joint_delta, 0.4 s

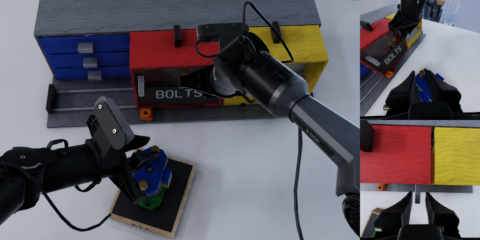R joints 37 113 -95 -13 57 37, 410 -57 135, 41 3 -91, 7 -100 0, 27. L joints -21 74 -33 -88 32 110, 263 74 157, 45 -70 -56, -85 -53 -1, 24. Camera -9 17 755, 48 0 -88, 1 -100 0

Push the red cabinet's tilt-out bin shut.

R486489519505489487501 L583442501619516365499
